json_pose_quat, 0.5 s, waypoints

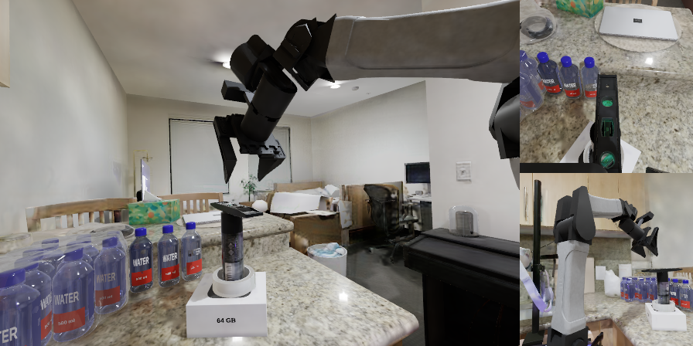R 427 51 322, 81 -21 -55, -24 -97 1, 74. Camera 108 322 323, 71 -70 2, -70 -71 -3
{"arm": {"position": [0.427, 0.051, 0.322], "rotation": [0.064, 0.874, -0.103, 0.471], "gripper": 0.074}}

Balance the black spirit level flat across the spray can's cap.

{"arm": {"position": [0.428, 0.051, 0.321], "rotation": [0.064, 0.874, -0.103, 0.470]}}
